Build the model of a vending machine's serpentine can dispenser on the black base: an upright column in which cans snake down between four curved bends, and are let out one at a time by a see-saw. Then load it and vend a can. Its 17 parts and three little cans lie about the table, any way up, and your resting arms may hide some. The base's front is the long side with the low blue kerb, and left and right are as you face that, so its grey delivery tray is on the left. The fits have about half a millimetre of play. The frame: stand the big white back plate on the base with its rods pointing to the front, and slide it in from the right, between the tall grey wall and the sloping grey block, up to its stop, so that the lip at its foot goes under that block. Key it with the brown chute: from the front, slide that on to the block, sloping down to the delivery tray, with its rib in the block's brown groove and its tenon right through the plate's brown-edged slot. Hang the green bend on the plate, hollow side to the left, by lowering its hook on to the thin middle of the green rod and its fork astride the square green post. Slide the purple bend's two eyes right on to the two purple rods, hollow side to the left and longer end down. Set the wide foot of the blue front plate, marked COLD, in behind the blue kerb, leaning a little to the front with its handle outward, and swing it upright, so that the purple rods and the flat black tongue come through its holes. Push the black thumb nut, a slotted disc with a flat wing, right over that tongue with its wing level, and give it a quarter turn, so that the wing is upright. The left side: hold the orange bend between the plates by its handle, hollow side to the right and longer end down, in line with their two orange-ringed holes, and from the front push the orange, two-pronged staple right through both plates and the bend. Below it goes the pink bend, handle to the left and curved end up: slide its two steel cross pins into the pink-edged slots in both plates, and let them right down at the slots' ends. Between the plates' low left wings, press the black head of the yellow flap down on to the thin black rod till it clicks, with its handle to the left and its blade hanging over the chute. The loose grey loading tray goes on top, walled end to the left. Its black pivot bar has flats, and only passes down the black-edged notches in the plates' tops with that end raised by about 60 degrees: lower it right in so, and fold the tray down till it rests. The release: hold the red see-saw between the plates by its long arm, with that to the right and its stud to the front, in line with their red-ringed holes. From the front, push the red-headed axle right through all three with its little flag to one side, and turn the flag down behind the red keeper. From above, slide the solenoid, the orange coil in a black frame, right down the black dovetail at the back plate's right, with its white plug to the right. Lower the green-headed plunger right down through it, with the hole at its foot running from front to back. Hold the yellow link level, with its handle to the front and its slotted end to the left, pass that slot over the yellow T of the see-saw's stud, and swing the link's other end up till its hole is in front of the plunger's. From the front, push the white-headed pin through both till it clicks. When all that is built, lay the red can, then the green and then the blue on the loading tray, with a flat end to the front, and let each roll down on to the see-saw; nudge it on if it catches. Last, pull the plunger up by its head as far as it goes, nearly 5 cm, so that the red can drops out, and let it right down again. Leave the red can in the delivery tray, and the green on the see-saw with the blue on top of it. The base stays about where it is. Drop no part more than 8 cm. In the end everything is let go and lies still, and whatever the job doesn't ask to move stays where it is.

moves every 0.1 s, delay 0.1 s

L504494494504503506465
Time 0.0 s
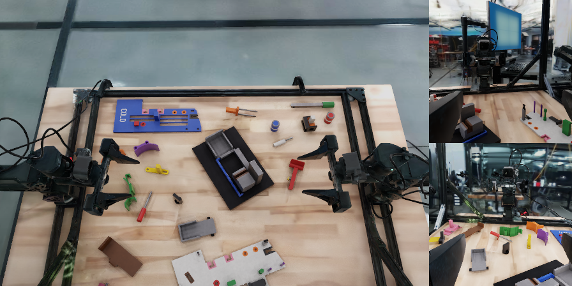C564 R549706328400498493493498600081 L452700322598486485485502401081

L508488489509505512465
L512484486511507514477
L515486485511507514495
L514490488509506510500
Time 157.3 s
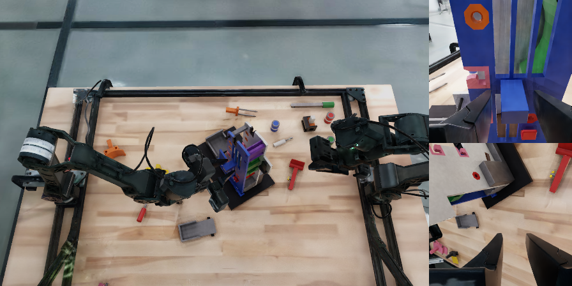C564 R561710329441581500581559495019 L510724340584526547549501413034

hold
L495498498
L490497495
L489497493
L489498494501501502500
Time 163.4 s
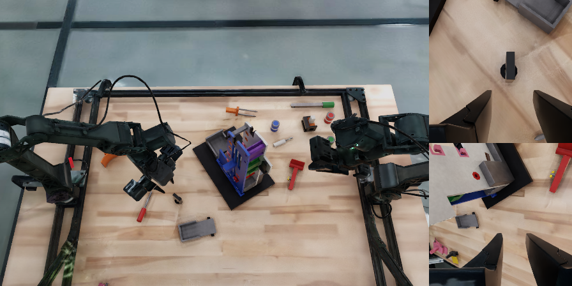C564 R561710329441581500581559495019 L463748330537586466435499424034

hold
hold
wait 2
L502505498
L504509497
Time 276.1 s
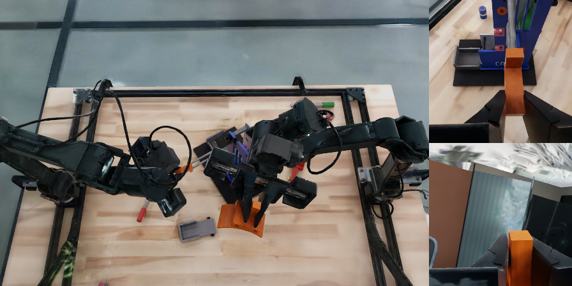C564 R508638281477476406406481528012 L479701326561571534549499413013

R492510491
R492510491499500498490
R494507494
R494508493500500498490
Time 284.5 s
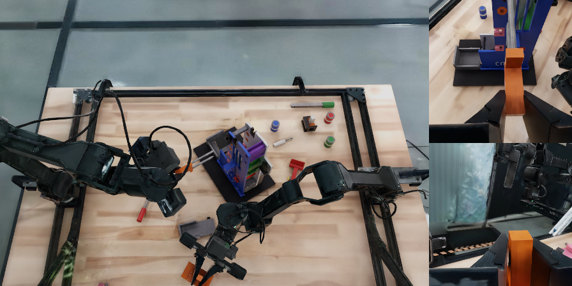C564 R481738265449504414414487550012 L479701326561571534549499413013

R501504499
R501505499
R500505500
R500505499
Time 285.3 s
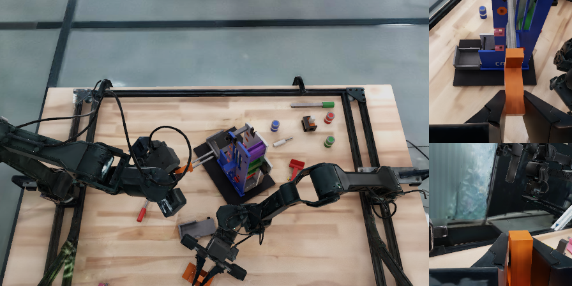C564 R481742265449505414414485549012 L479701326561571534549499413013

R500505500
R500505500
R500505500500500501490
R500505500
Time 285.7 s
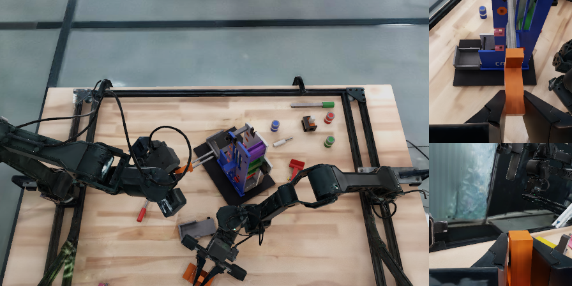C564 R482744265449505414414485549012 L479701326561571534549499413013

R500502500
hold
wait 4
R500503500
R500506499499499501490
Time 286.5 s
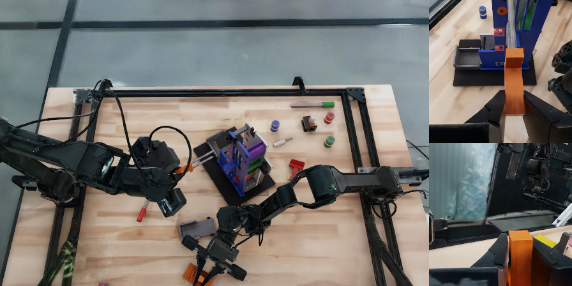C564 R482745265449504414414485549012 L479701326561571534549499413013

R500506499
R500505499
R500505500499499499490
R500504500
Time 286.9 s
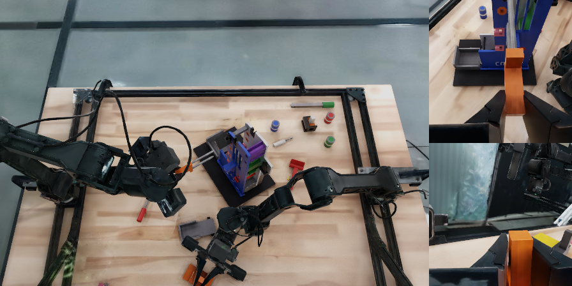C564 R482747265450503413414484549012 L479701326561571534549499413013

R500504500
R500505500
R500502499
hold
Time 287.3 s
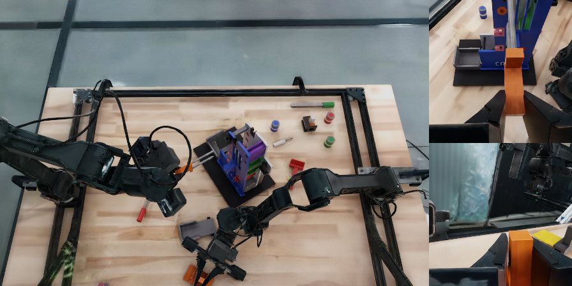C564 R482748265451503413414485548012 L479701326561571534549499413013

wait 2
L502500500
L504500502
L505500502
L504500502
L503500502
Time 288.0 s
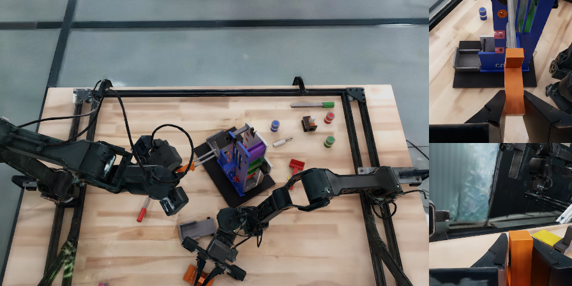C564 R482748265451503413414485548012 L480701327561571534549499413013

L504500502
L505500502
L504500502
L503500502499500499490
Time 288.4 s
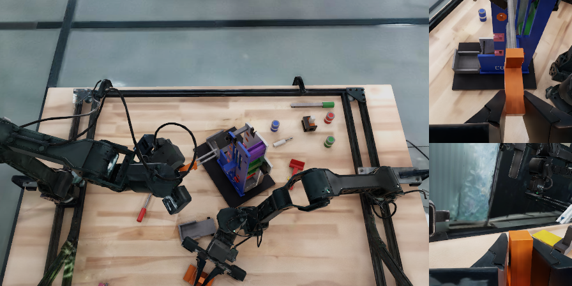C564 R482748265451503413414485548012 L481700328561571534549499413013

L504500502
L504500503
L503500502
L503500502
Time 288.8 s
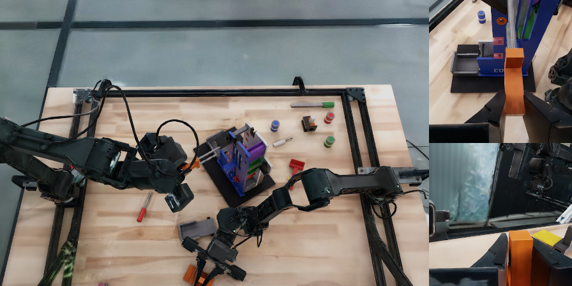C564 R482748265451503413414485548012 L483700329562571533549498413013

L504500502
L505500503
L504500502
L503502501
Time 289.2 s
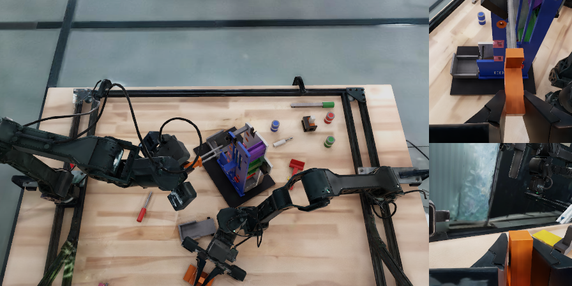C564 R482748265451503413414485548012 L484700329562571533549498413013

L502504501
L502503500
L501504500
L500505501
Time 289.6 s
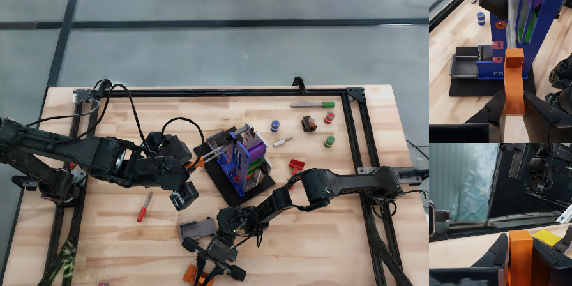C564 R482748265451503413414485548012 L485701330562571533549498413013

L499506501
L499505501
L499504502
L499504502
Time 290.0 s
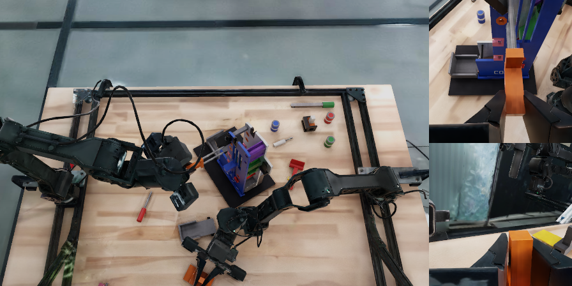C564 R482748265451503413414485548012 L485703330562571533549498413013

L498504503
L498503504
L499503502
hold
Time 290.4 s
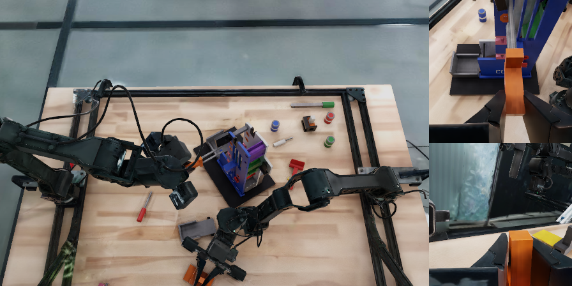C564 R482748265451503413414485548012 L484704331562571533549498413013

hold
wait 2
R500501500499500500516 L500502500
R500500500499500500516 L501504499
R500501501500500500514 L501504499
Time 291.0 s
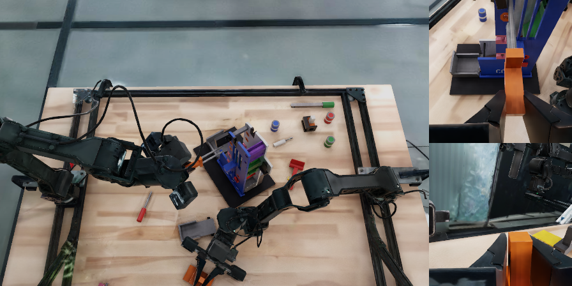C564 R482748265451502413414485548019 L484705331562571533549498413013

R501500501 L501503499
R502498503 L501504499
R502497504 L502504499
R502498503500501501500 L502504501
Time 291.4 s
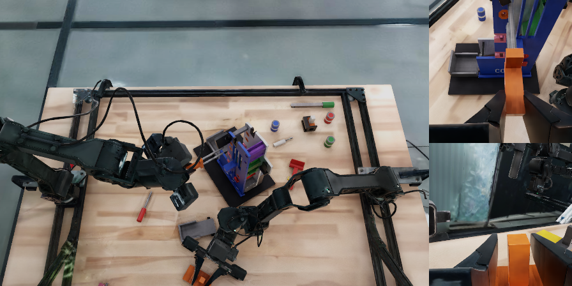C564 R482748265451502413414486548027 L485706331562571533549498413013

R502498503 L502503503
R502498503 L503503503
R502497502 L503503503
R502498503 L503503503
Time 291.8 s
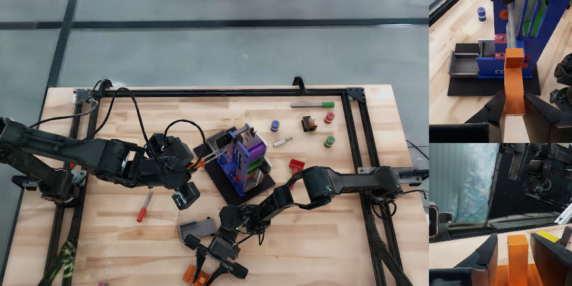C564 R483747266450502413414485549027 L486707331562571533549498413013

R502499503 L502503503
R501498503501501500500 L502503503
R502498502 L503503502
L502502501
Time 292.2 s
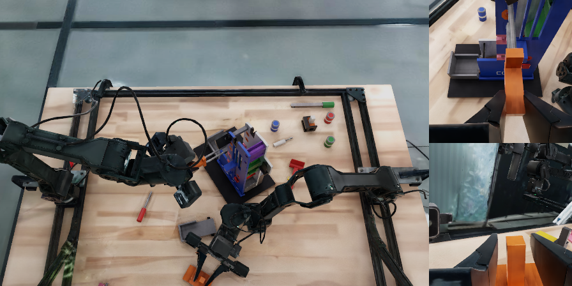C564 R484746267450503413414485549027 L487708333562571533549498413013

hold
hold
hold
R499499500500500500472
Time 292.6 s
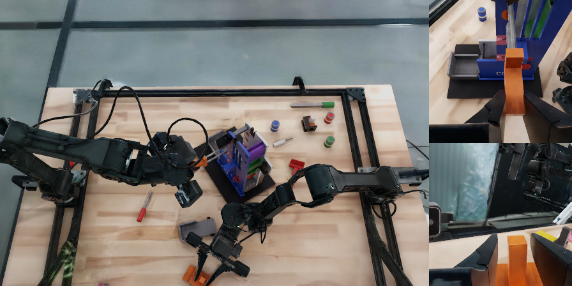C564 R484746267450503413414484549027 L487708333562571533549498413013

R499500501500500500472
R499500501500500500484
R500499500500500500488
R500500499500500500488
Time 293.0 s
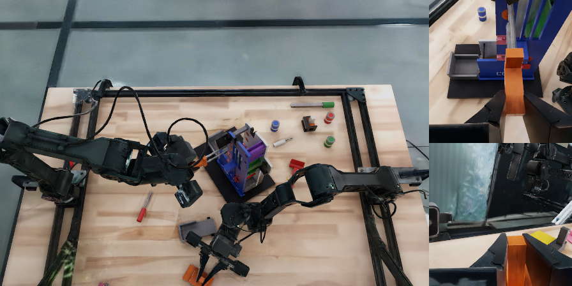C564 R484746268450503414414484549013 L487708333562571533549498413013

R500500500500500500488
R500492500
R500483500
R501472498499498500490
R503466496498497499490
R506457490495493497490
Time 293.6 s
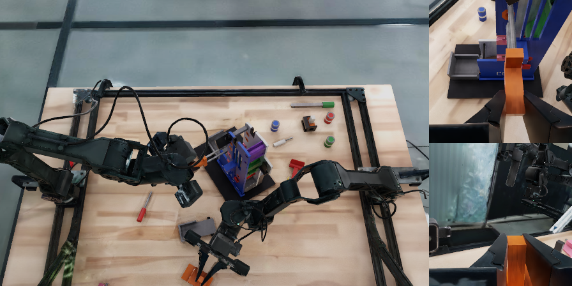C564 R484738267450502413414484549013 L487708333562571533549498413013

R509451484493489496490
R512447483493487495490
R513446486494488495490
R513445492494490495490
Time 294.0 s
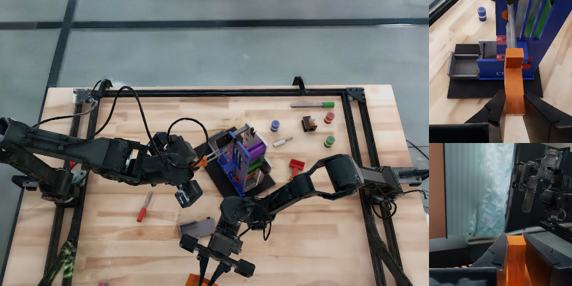C564 R487719261463497407407493537013 L487708333562571533549498413013

R513445496494492495490
R511445502494495496490
R509445507494497496490
R508446513494499497490
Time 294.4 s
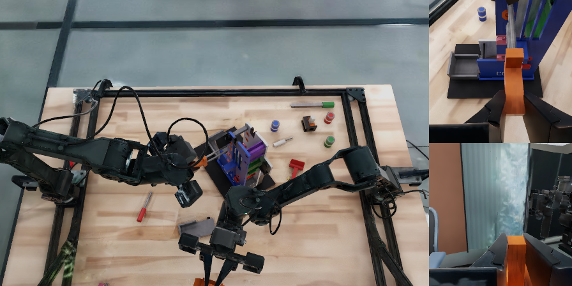C564 R492697259472490404404502528013 L487708333562571533549498413013

R506447517494501497490
R505448521494503497490
R506448523493504498490
R507449526492505498490
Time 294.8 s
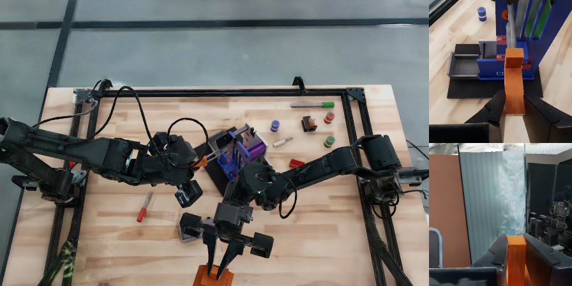C564 R494675266470483406405508529013 L487708333562571533549498413013

R507450526492505498490
R509451527492505499490
R511451528492505499490
R513452529491505499490
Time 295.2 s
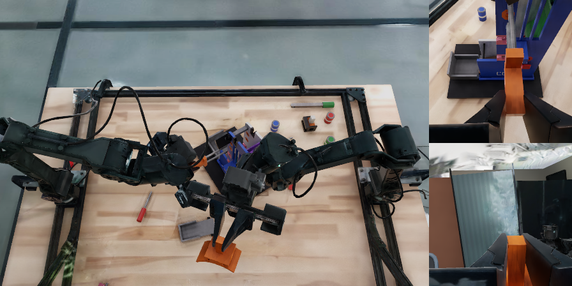C564 R497655277463474411407513535013 L487708333562571533549498413013

R515453529491505499490
R515455530491505499490
R516455530492505499490
R515458534491506498490
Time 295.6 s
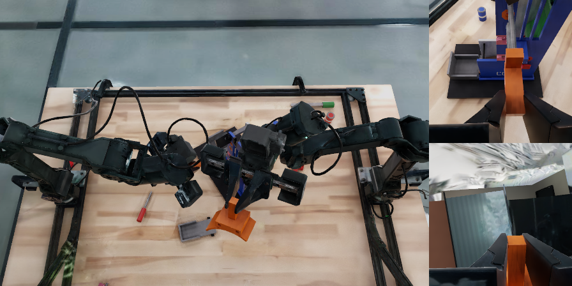C564 R502636289456464418410519539013 L487708333562571533549498413013

R515460537491506497490
R510469537492506497490
R506477534493506497490
R503482532493506496490
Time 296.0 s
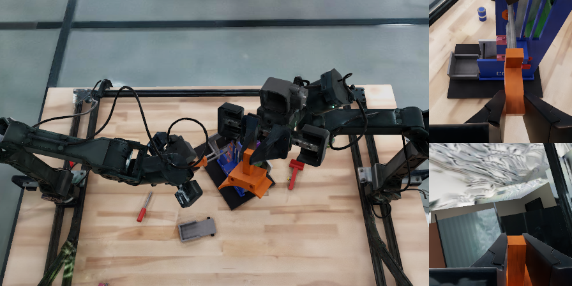C564 R507622303448457426414527544013 L487708333562571533549498413013

R501485534493506495490
R499488536493506495490
R497490537493506495490
R495495537493506494490
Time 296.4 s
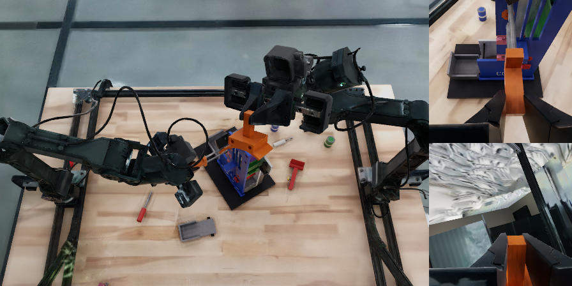C564 R507617317439454435421536549013 L487708333562571533549498413013

R494499537494506493490
R493502537494506493490
R492506536493506492490
R492509535493505492490
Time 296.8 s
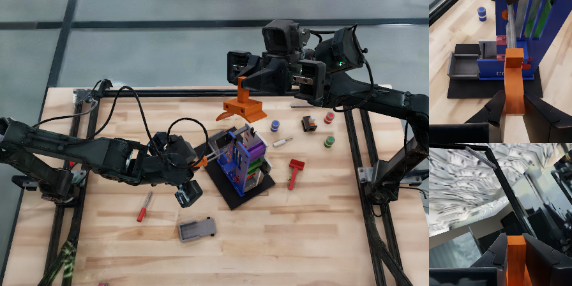C564 R505616333430455445429548552013 L487708333562571533549498413013

R491511536494505492490
R490516534495504492490
R490519530495503492490
R490522529495502491490
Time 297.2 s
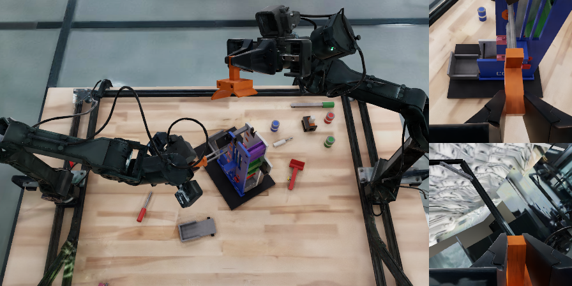C564 R502622346422459454438559552013 L487708333562571533549498413013

R490525527495502491490
R490528525495501491490
R490530522496500491490
R491532519496500491490
